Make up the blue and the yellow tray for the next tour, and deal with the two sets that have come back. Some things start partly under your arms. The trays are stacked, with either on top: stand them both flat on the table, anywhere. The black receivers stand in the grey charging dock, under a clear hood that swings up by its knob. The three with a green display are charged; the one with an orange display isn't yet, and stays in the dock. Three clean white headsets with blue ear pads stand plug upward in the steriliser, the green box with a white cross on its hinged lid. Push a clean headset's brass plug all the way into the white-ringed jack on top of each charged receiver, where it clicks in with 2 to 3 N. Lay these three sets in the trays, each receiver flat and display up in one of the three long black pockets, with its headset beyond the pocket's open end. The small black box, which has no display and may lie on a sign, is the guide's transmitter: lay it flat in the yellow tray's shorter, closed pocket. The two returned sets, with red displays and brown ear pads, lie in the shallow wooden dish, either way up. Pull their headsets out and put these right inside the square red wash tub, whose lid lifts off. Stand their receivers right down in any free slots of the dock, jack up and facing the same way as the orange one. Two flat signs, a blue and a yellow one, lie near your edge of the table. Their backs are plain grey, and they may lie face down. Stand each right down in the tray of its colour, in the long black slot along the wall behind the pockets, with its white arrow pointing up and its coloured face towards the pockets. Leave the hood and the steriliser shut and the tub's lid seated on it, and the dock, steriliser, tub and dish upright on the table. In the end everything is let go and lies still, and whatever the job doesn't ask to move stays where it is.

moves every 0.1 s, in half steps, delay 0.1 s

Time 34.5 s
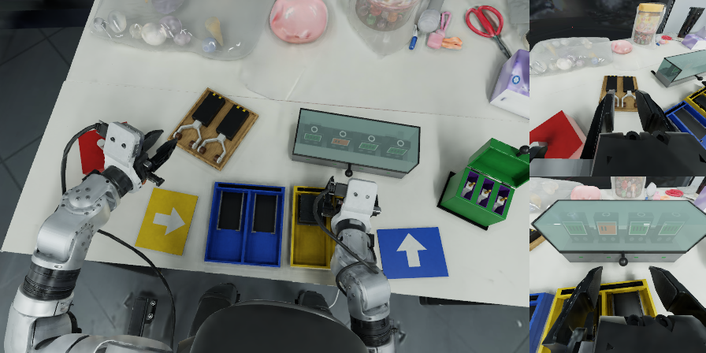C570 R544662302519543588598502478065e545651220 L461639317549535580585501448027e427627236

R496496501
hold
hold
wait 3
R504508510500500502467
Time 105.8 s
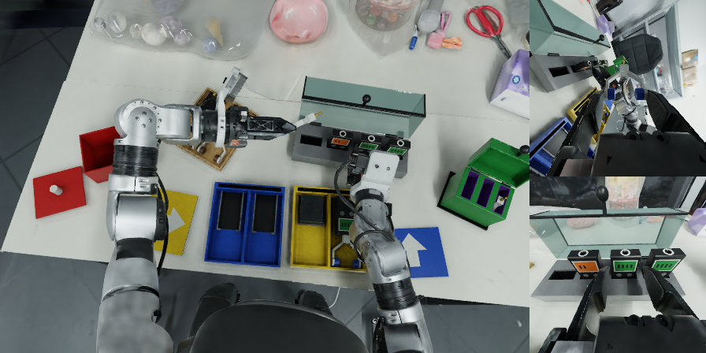C570 R554659318520529594597505478045e557646231 L514627311598521505521410461054e457619274

R504502513
R502500510
R501498506
R501496504
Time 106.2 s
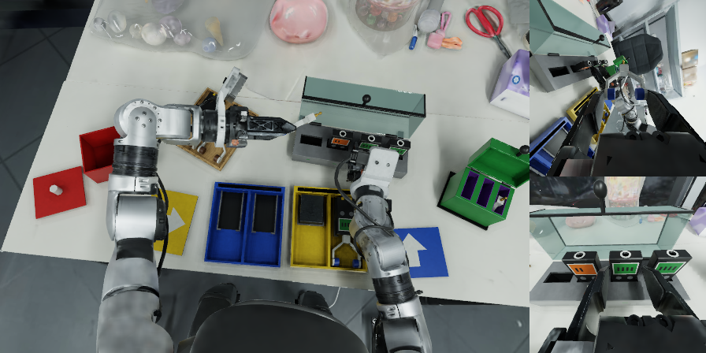C570 R554660320520530593597505478045e557645232 L514627311598521505521410461054e457619274

R501496504
R499496504
R501496504
hold
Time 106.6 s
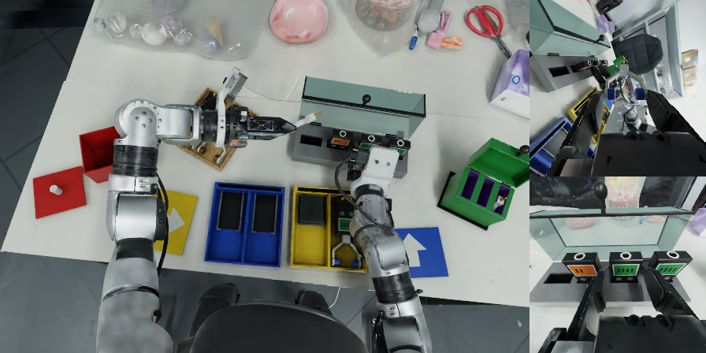C570 R554660320520529594597505478045e557645232 L514627311598521505521410461054e457619274

hold
hold
hold
R500500500500502500484
R500502500500502500484
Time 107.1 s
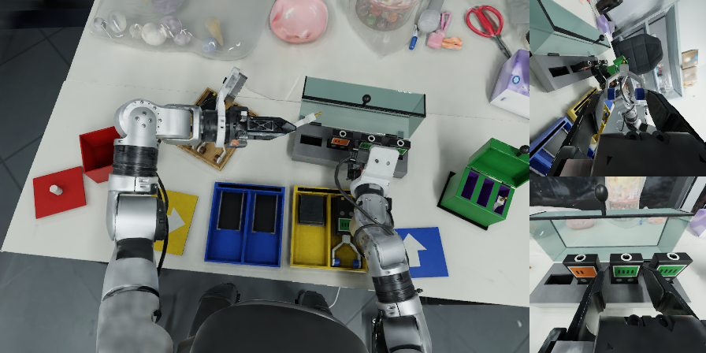C570 R554659320519529594597505478042e557645233 L514627311598521505521410461054e457619274

R500502500500500500490
R500502500500500500490
R500502498498500500490
hold
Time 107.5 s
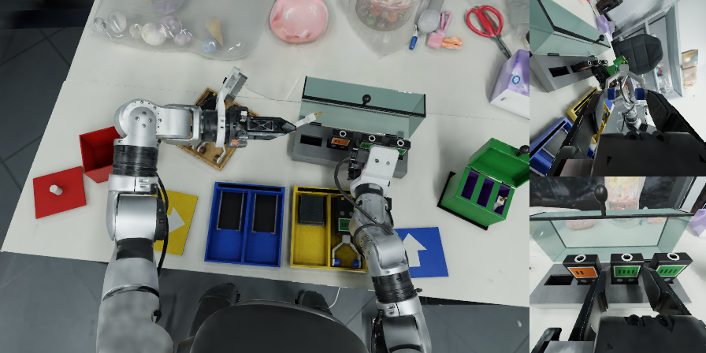C570 R554659320520529594597505478040e557645233 L514627311598521505521410461054e457619274

hold
R500470498
R502440498
R502440498
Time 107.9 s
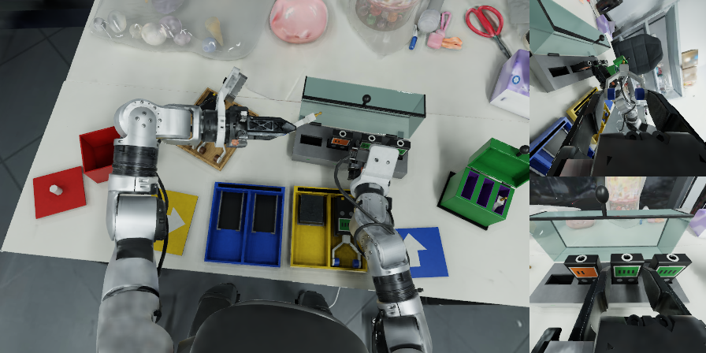C570 R554657320520530593597504478040e557645233 L514627311598521505521410461054e457619274

R498434498506502489490
R493428497508502476490
R494438499509502478490
R489444498508500472490 Le486492498
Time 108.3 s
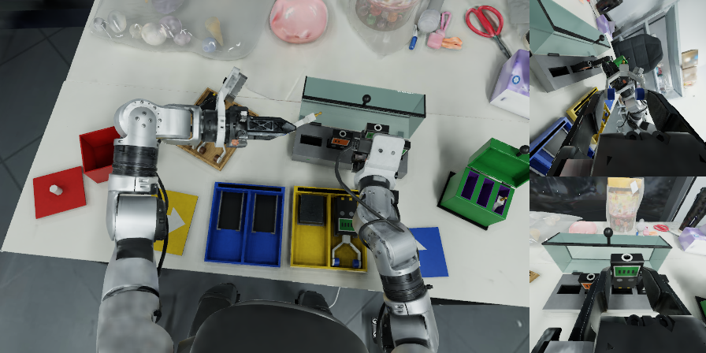C570 R554646320522526594597497478040e559643236 L514627311598521505521410461054e457619274

R489440496509502466490 Le484490499
R485434496511502458490 L504502499
R485440494513502457490 L506500499
R487452494513500455490
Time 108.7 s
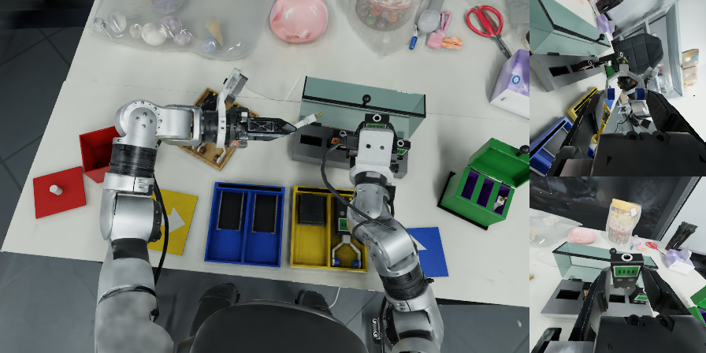C570 R552637320527517595595479477040e560640239 L515627311598521505521410461054e455618274

R487454496513498455490
R487458496513498457490
R485462496513498457490
R487468496513496457490
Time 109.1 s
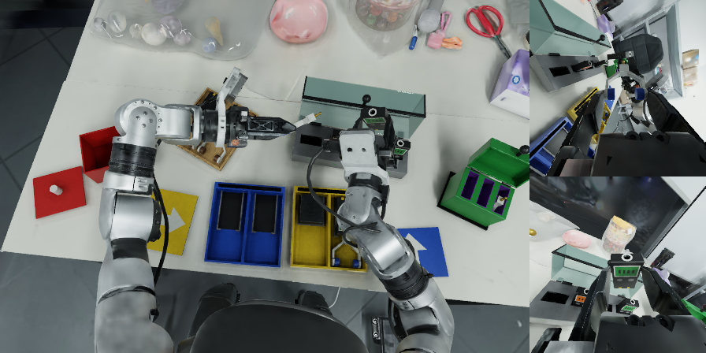C570 R549630319527504596587456477040e563637241 L514627312598521505522410461054e455618274

R487468496515496457490
R487472496515494457490
R483474497515492457490
R485476496515492457490
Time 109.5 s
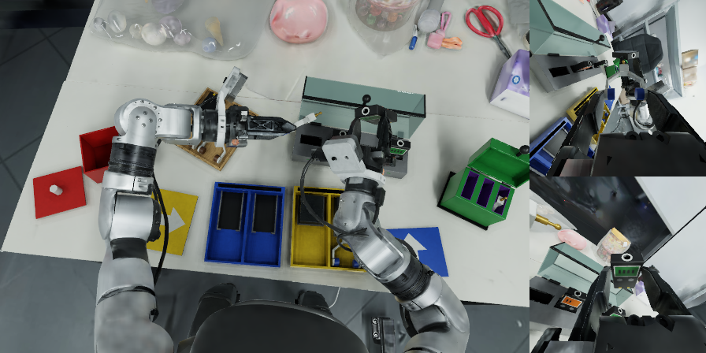C570 R547627318523491597573436477040e566634242 L514627312598521505521410461054e455618274

R485480496516492459490e514486498
R483486497516492459490e513488496
R487488496516492459490
R487494496513490457490 Le489496498
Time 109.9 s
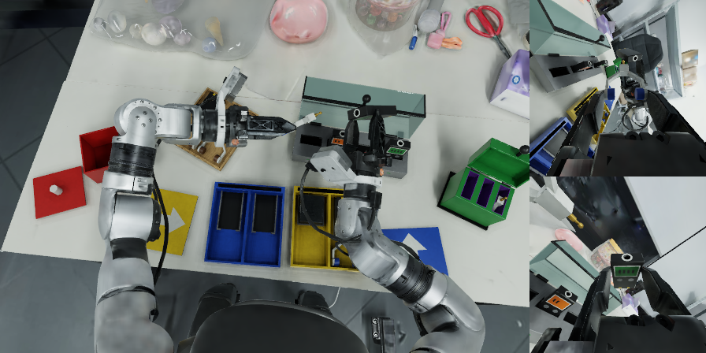C570 R545625318513480597557421476040e569631241 L514627312598521505521410461054e455617274

R485498496513488457490 Le489496498
R484508499513488457490
R486516498513488457490 L504502497
R485522496513488457490
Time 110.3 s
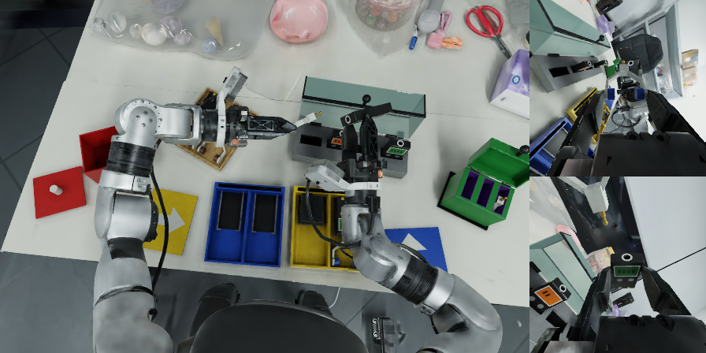C570 R542627317499473596537410476040e572628241 L514627312598521505521410461054e454617274

R487524496515488457490
R492512499512492472490 L504510485495500497490
R498500500508496487490 L508516474491502495490
R504490501506500497490 L511510468490504491490
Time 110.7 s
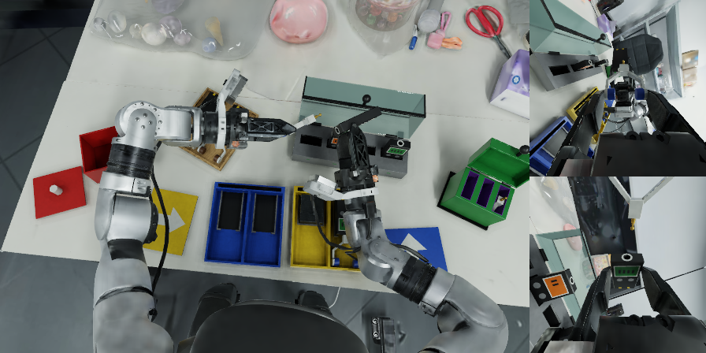C570 R540632316487471595520406474040e572627241 L515628310598521505521410463054e454618273

R507486503506502499490 L512506472494506491490
R507486503506502499490 L510508476495504493490
R507486503506502499490 L509506480495504495490
R507488503 L506502487
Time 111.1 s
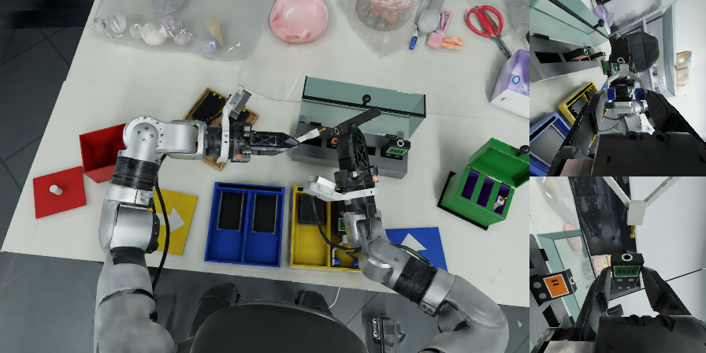C570 R540632316486470594519406473040e572627241 L516630306598517502517407467054e453623271

R505490503 L509502494
R502494502 L512502500
L517502503
L511504504
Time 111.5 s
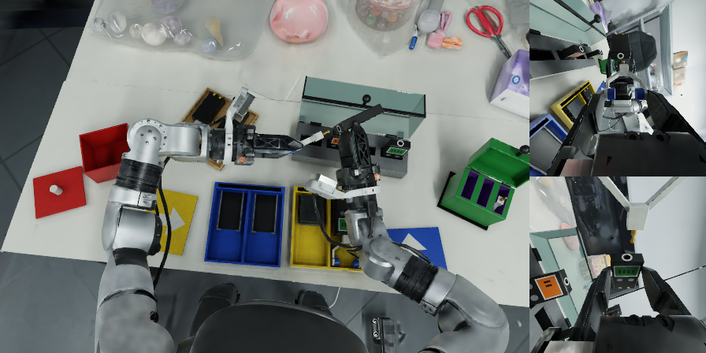C570 R541631317487469594519406471040e573627241 L518630305599515501515407467054e454624270

L507506503
L502506502e510506500
L502504500e510506500
hold
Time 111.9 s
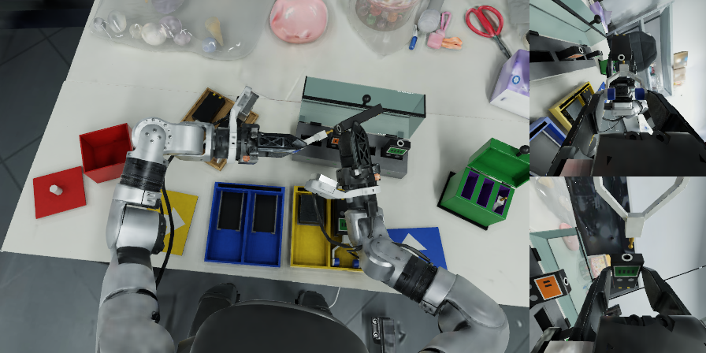C570 R541631317487469594519406471040e573627241 L519630305599515501514407468054e455624271

L496506503
L500506500
L500506500
hold
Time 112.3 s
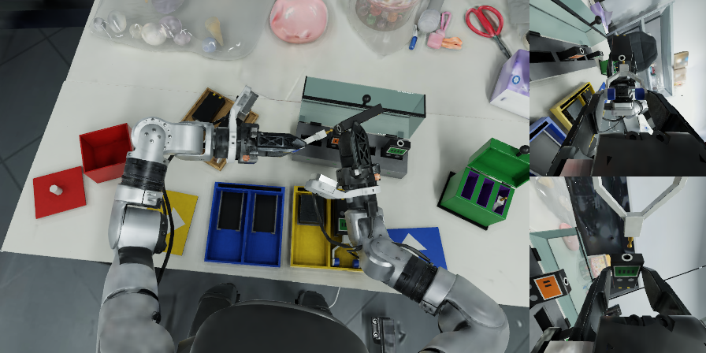C570 R541631317487469594519406471040e573627241 L519630306599516501515407468054e456624271

hold
hold
hold
L506500501498500498490
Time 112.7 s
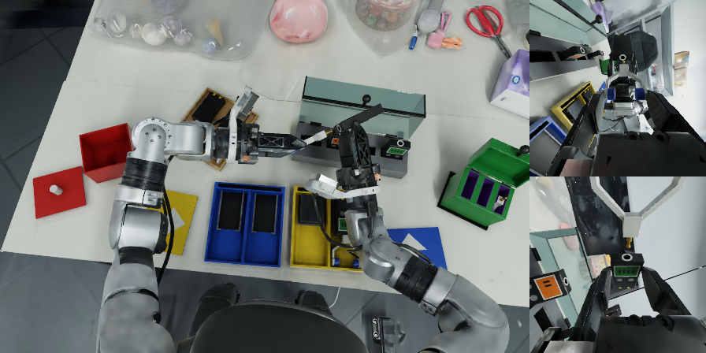C570 R541631317487469594519406471040e573627241 L519631306599516501516407467054e456624271

L510502500495500497490
L513502504
L513498508
L515498508
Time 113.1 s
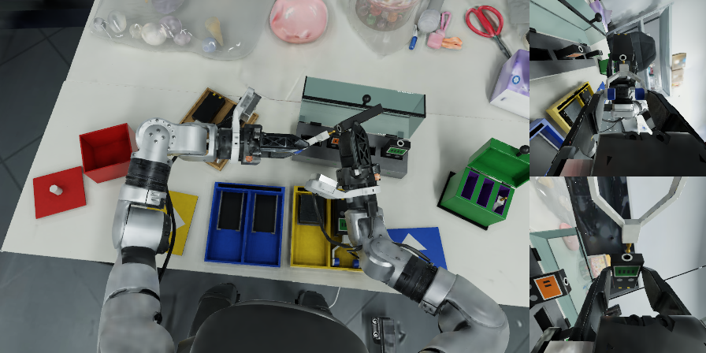C570 R541631317487469594519406471040e573627241 L520631306599514501514406470054e457625271

L515500508
L518500509
L518500509
L515500508
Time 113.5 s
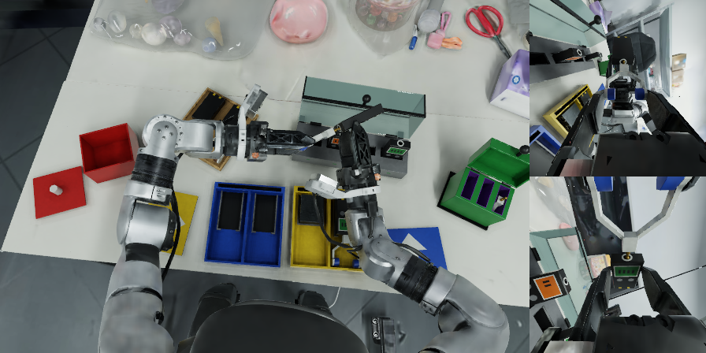C570 R541631317487468594519406471040e573627241 L523631307599514501514406470054e459623272

L513500508
L515500508
L516500510
R494502499 L509500507
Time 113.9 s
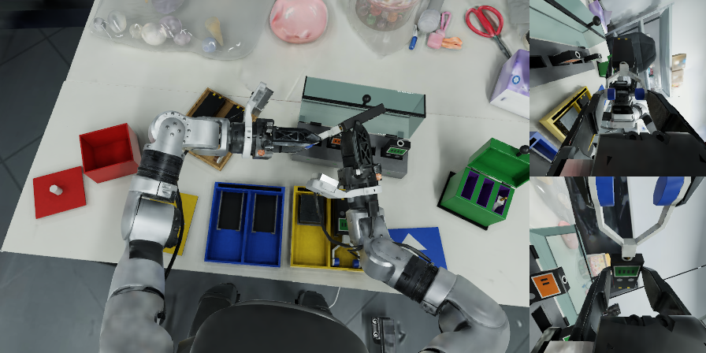C570 R542631317488468594518406471040e573627241 L525631308599514500514405470054e461622273

R491502497 L505500505
R496502499
hold
hold
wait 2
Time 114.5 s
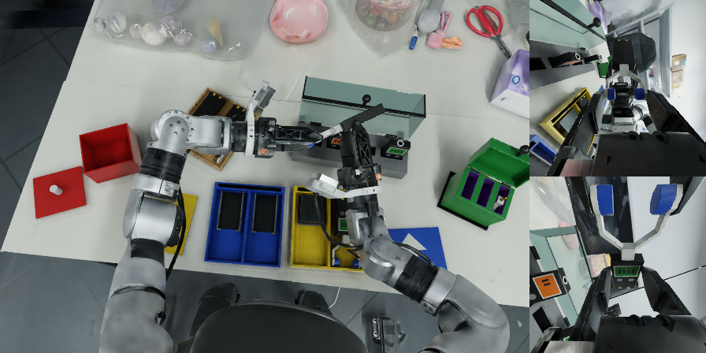C570 R541631317487469594518406471040e573627241 L526631309599514501514406470054e462622274

hold
L500498500500500500515
L500498500500500500515
L500498498500502500510
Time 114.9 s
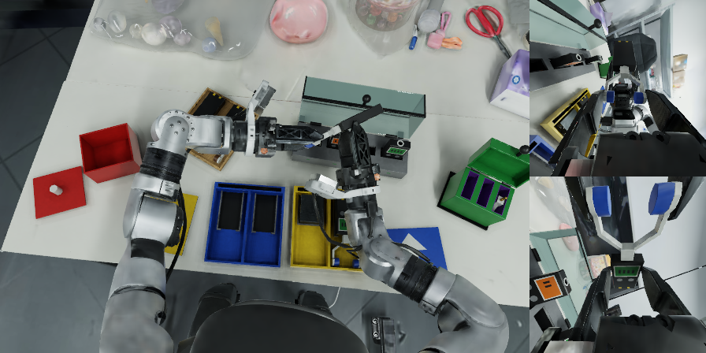C570 R540631317486468594520406471040e572627241 L526631309599515501515406470062e462621274

R511500502 L499498496
R511500502
R508500501
R504500501 L478500500
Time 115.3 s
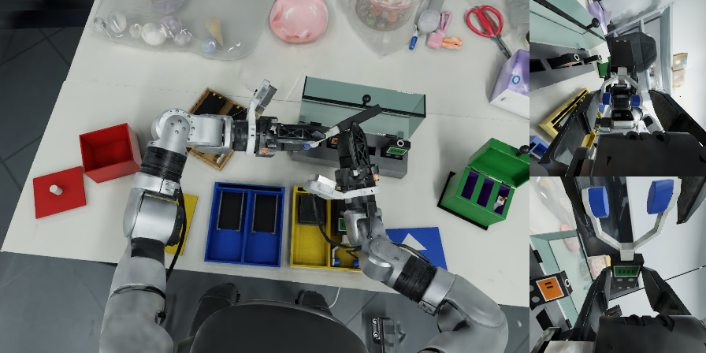C570 R540631317486468594520406471040e572627241 L526631309599515500514406469067e461621274

L460498501
R490508491491490493490 L445512501510494511500
R479516483480478487490 L441528500521490519500
R466522475472468480490 L443530501530486521500
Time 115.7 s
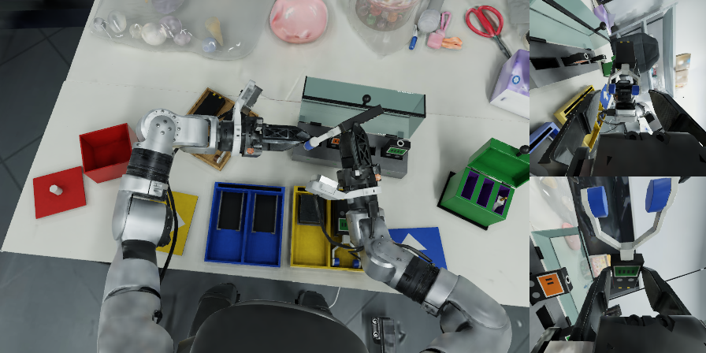C570 R541632316484472595517405475040e574625241 L519633309598519503519407467067e457622273

R455524473470464481490 L452526504532486523500
R455526471470466481490 L455528507534484523500
R457528471470466481490 L455528507534484523500
R459530470470466479490 L451534510535482527500
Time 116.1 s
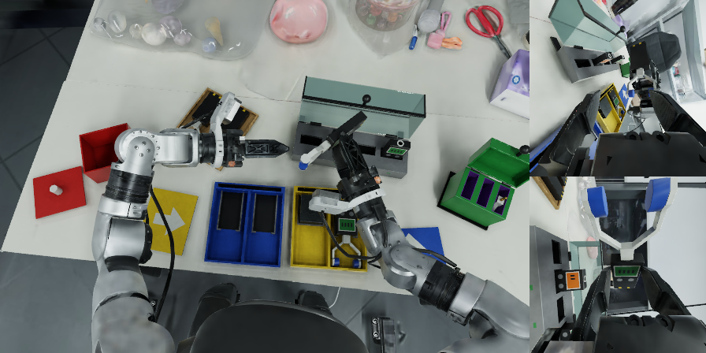C570 R535635312464491593508401494040e578618239 L510640309594532515535418455067e449627267

R461530470470468477490 L449532510535482527500
R462532468469470475490 L447534513535482527500
R465532469471472470490 L447534513535482527500
R465534469473474470490 L447534513535482529500
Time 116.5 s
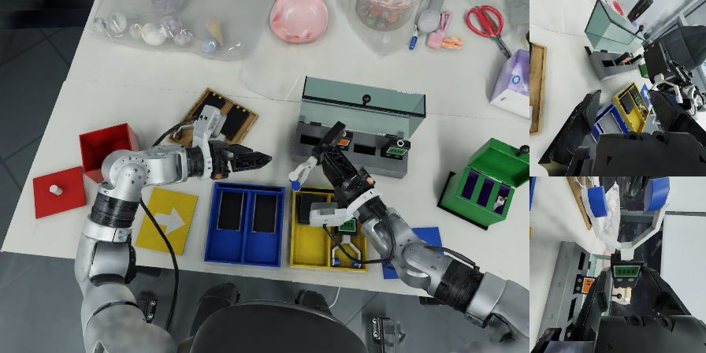C570 R529639308448513584492401511040e580611238 L501647310585542531552435445067e443630259

R467534469472474468490 L445534513535482529500
R470536468472476468490 L446532515537482528500
R473534470474476468490 L444532515537482528500
R473536470476478465490 L443532513537482528500
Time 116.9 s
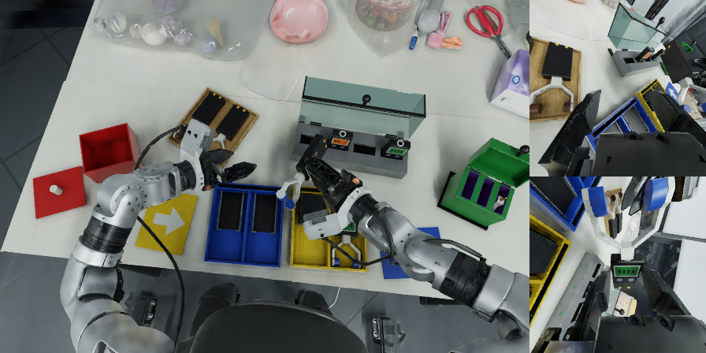C570 R523643303440536571470407523040e580607240 L493655311574548547566455440067e438633251

R471534470478478463490 L443532513537482528500
R473534470479480461490 L443534511535482531500
R475534472481482460490 L443534511535482531500
R477534471481482459490 L443534509535482531500
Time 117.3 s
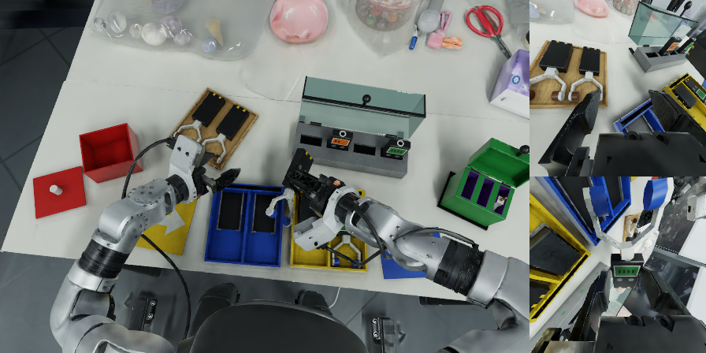C570 R518648298442558557447420527040e577604245 L483661313561548563578478441067e435635243

R477534473481482459490 L445536509535482531500
R480532475485484458490 L462522506524488520500
R484532478487486456490e464504538 L478510504512494512500
R487530480491488455490e458504539 L488506500505498505500
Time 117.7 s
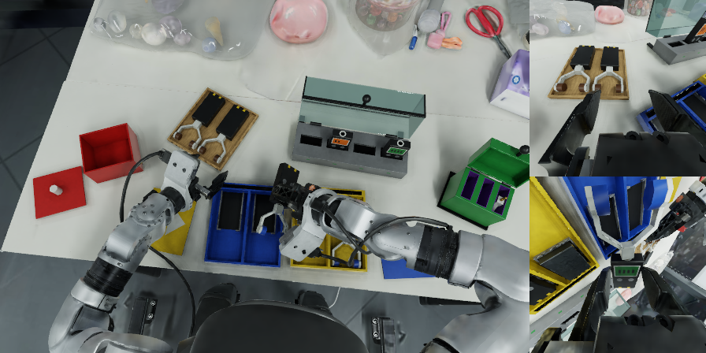C570 R513652293452576544425439526040e572602252 L477666315549544575584498446067e435637238

R485526484493488457490 L489508498
R488524486495488454490 L489508498
R489528484493490455490 L489508496
R497520492495496468490 L493504497
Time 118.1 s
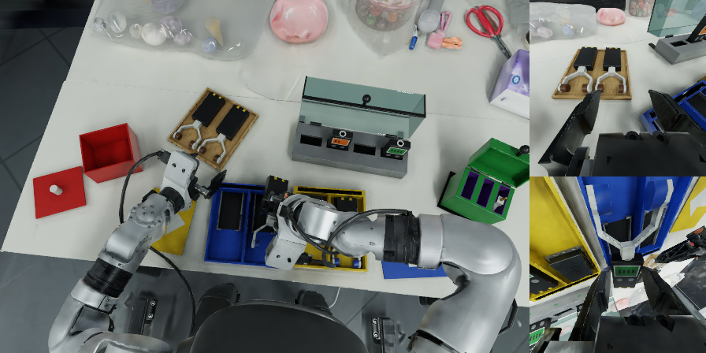C570 R508656289470588536410462519040e563602259 L476666315548543576584500446067e435637237

R499518492495496472490 L496502499
R501518494495496472490
R494518489495494472490
R501512496497500480490
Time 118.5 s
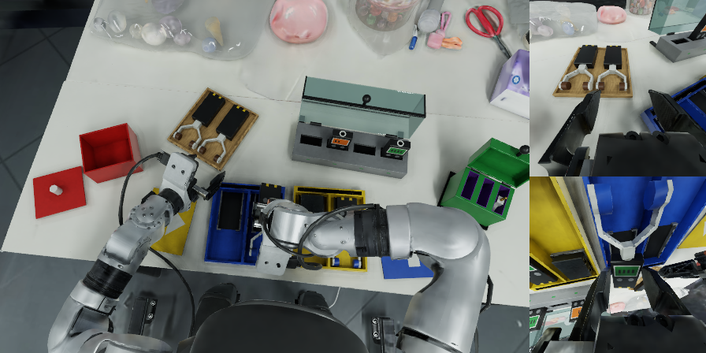C570 R506659287484593534403478513040e555602263 L475667315548544576585501447067e435637237

R501510496497500482490
R501510496499500482490
R497512494499496480490
R499512496498498478490
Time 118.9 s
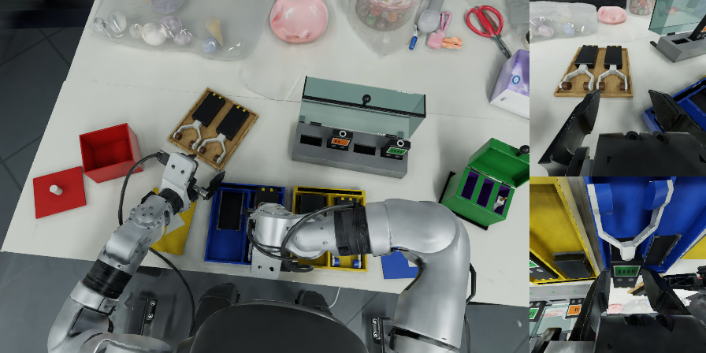C570 R504661286492594533401488510040e550602265 L475666315548544576585501447067e435637237

R500510498497498480490
R504508499498500488490
R506504501499502494490
R506502501
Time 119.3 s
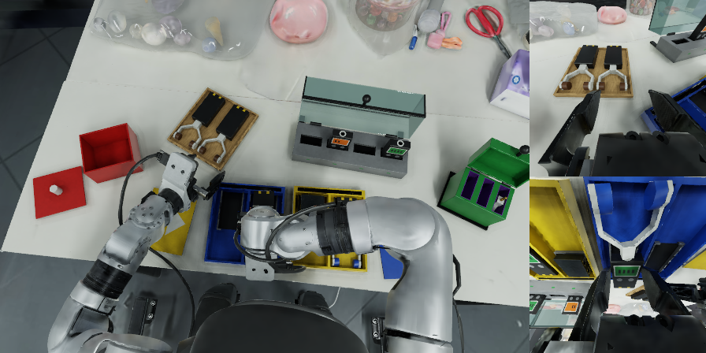C570 R503662285500595532400497508040e545602266 L475666315548544576585501447067e435637237

R506502501
R504502501
R504502501
hold
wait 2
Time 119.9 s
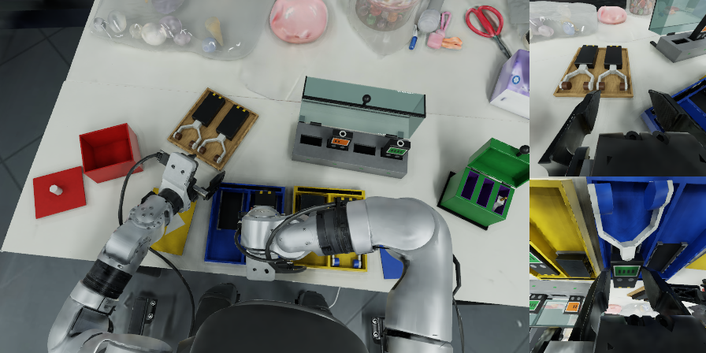C570 R504662285501595532400498509040e545602266 L475666315548544576585501447067e435637237

hold
hold
R500508502498504500490 L500500500500500500460
R501516504496508501490 L500500500500500500460
R501526504496508501490 L500500500500500500471
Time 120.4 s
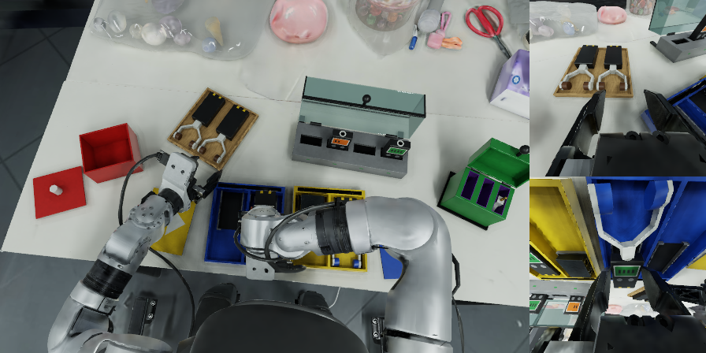C570 R504663286502595532401498510040e545602266 L475666315548544576585501447044e435637237

R501532504 L500500500500500500490
R501530504 L506508509
R501522504 L511516516503500504500
R500516502 L513520518
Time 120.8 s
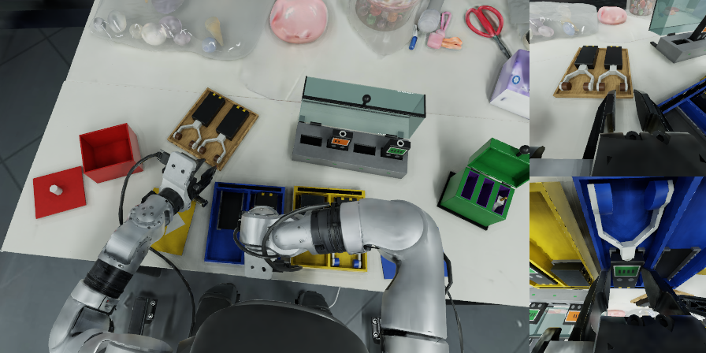C570 R504667286503595530401499513040e543605266 L475667315548543577585501447025e436638237

R500512500 L510518513
R502510500 L510514513
R502506500 L510510513500502502500
L512508514
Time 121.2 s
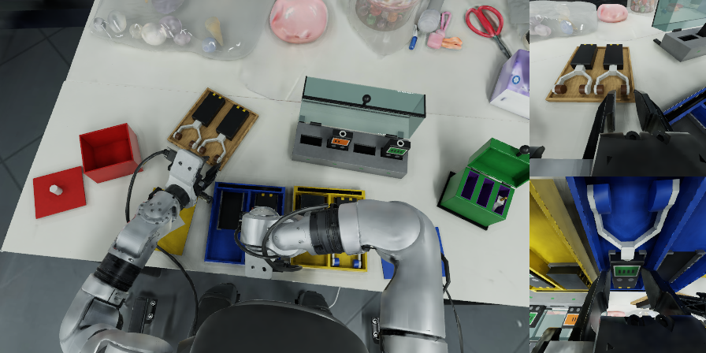C570 R504669286502595530401498513040e543606266 L477669318547543577585503447025e438639240

L510510514
L512510512
L508508509
L507502505
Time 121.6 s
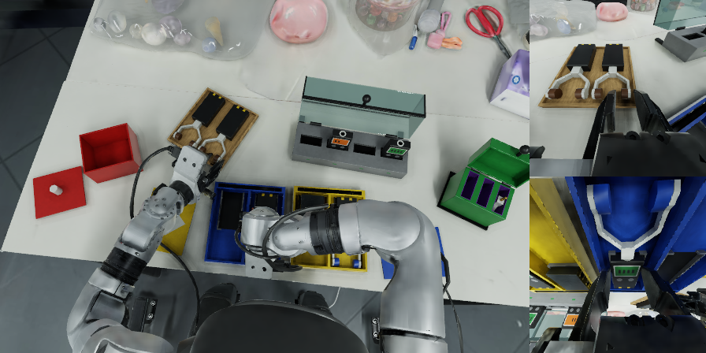C570 R504669286502595530401498513040e543606266 L478671320547544577585503447025e440640242

L507500503
L507498503
L507498503
L507498503
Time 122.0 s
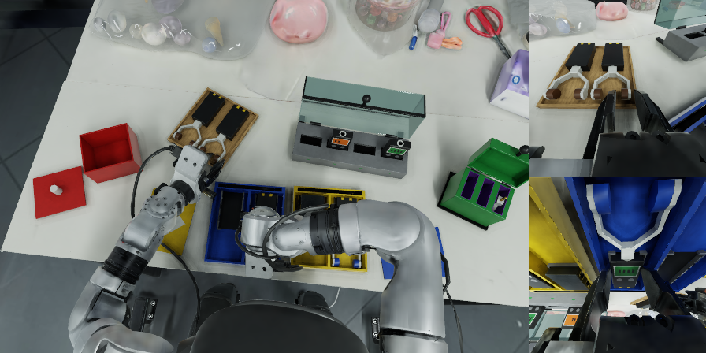C570 R504669286502595530401498513040e543606266 L478671320547544577585503447025e440640242

L504500501
hold
hold
hold
